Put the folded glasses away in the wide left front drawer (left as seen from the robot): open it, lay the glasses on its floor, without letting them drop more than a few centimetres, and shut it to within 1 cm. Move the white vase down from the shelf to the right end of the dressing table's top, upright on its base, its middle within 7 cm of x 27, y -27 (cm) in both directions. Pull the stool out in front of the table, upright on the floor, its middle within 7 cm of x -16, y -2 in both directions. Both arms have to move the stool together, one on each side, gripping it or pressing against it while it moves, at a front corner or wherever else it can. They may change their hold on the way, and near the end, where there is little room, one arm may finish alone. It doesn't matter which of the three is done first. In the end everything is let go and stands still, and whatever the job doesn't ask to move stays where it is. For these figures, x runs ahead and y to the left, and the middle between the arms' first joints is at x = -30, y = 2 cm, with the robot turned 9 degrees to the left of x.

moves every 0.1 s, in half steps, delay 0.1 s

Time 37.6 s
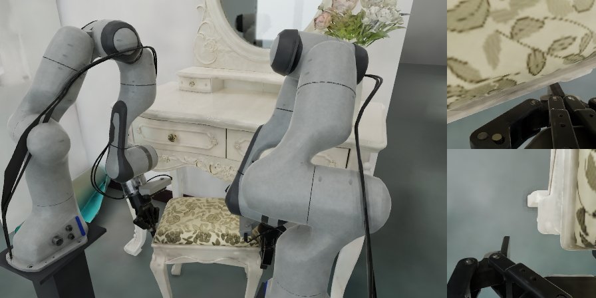C524 R533694448487599502506499600088e555528431 L439691474536587465461480410000e420522483

R417472416475466524500 L575478390458496487500
R420474429481466521500 L574478402461496486500
R422472422476464521500 L572478394460496487500
R423472415474462522500 L571478385456498488500
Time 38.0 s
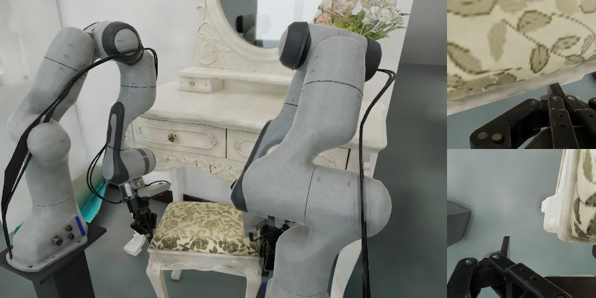C524 R531692436480597489501511599088e559524427 L438691466535583457464470412000e421523484

R424474434478466520500 L572476398460498488500
R430474427476464521500 L571476390457498490500
R432474420474460520500 L572476383456498493500
R437478438479464517500 L573474395459498491500
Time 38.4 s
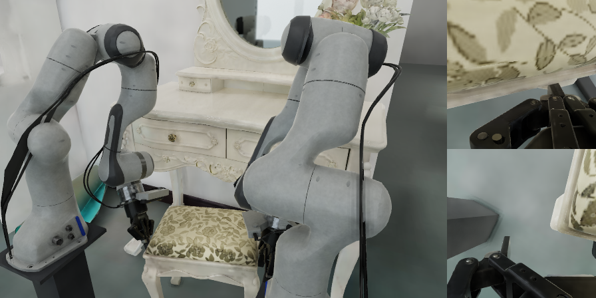C524 R530690425476594475493524597088e559521423 L436691458533580449466460415000e422525485

R439478432477462516500 L573474389457498492500
R443480433475460517500 L572474387456498493500
R447482446480462515500 L572472398459498491500
R450484449480464515500 L572472398461500490500
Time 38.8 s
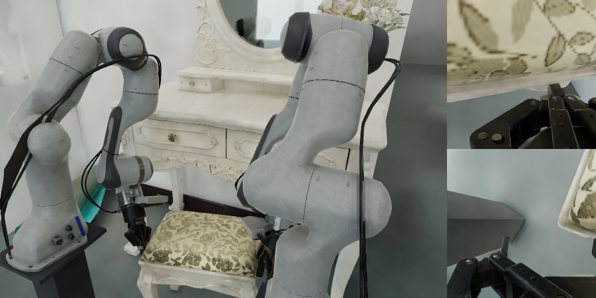C524 R529688414475588460483536592088e558519422 L435691449530575441468450420000e424527486

R453486455482466514500 L570472403461500490500
R455488456482466514500e462504514 L569472406464500491500
R455492471488472512500e465506515 L570472418467498490500
R456494477489474511500 L570472425468498492500
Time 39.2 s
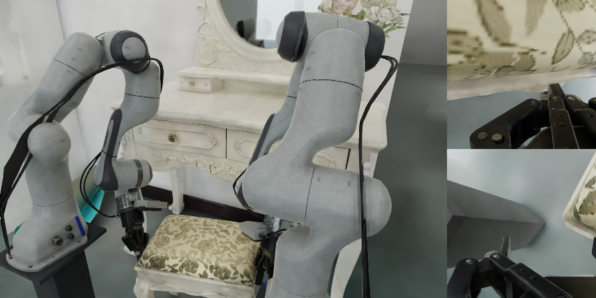C524 R528686406477583450474544586088e556518421 L434691443528571435468444424000e425529487

R457496479490476513500 L570472429470498491500
R457498479488476514500 L570472429470498491500
R457498479488476514500 L571474431470498491500
R456500484490476513500 L570474436472498490500
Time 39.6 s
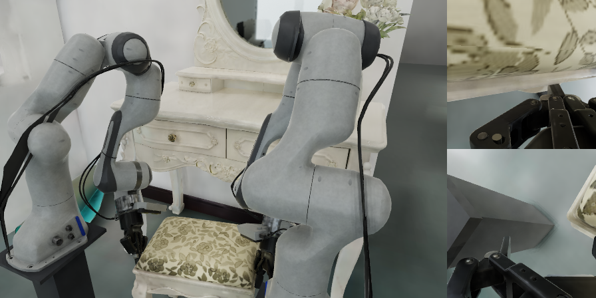C524 R528685403478581446471548583088e554518421 L433691439527569433468440426000e426531487

R457502481490476513500 L570474436472498490500
R457502479490476513500 L570474436473498492500
R458502479490478513500 L571474437473498492500
R456504484492480512500 L572474444475498491500
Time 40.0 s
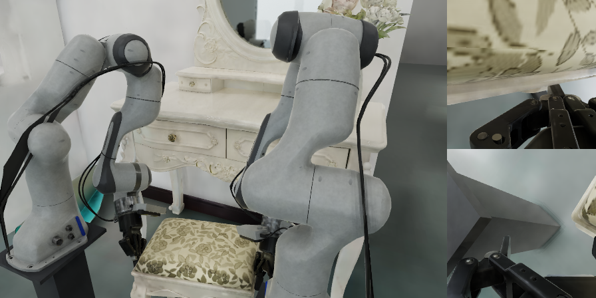C524 R528684401480579442468550580088e553518422 L432691437526567430469438428000e426532488

R457504486495482513500 L571474448476498490500
R457506490495482513500 L573474452478498490500
R456506493497482512500 L572476454478498490500
R456506493497482512500 L572476454478496490500
